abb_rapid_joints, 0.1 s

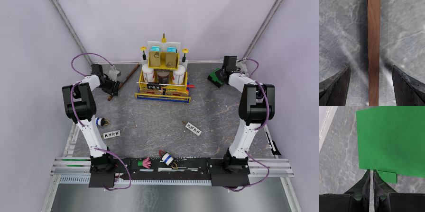R joints -2 117 82 -6 13 57, 547 -335 93, 72 -26 -64, -67 -51 -54, 0. L joints 10 124 86 -28 19 37, 472 357 18, 45 -25 -86, -50 -87 -1, 48. Camera -108 16 857, 49 3 -87, 1 -100 -3
T_ROB_R: MoveAbsJ [-2.0,117.1,81.6,-5.6,13.3,56.9], vmax, fine, tool0;
T_ROB_R: g_MoveTo 0.0;
T_ROB_L: MoveAbsJ [10.0,123.6,86.3,-27.6,18.5,36.7], vmax, fine, tool0;
T_ROB_L: g_MoveTo 48.4;

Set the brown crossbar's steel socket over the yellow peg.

T_ROB_R: g_MoveTo 0.3;
T_ROB_L: MoveAbsJ [9.9,123.8,86.1,-27.9,18.5,36.9], vmax, fine, tool0;
T_ROB_L: g_MoveTo 44.0;
